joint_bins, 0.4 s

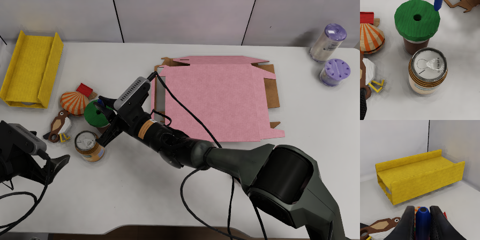R joints 53 126 -75 0 -37 -1, 350 188 189, 56 81 -16, 82 -57 1, 11. L joints 35 62 -29 -53 58 96, 235 293 196, 57 -41 -72, -55 -84 5, 96. Camera 10 5 863, 40 -1 -91, 0 -100 1

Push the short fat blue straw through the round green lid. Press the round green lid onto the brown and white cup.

129 137 110 131 137 125 0 129 129 129 127 129 130 244
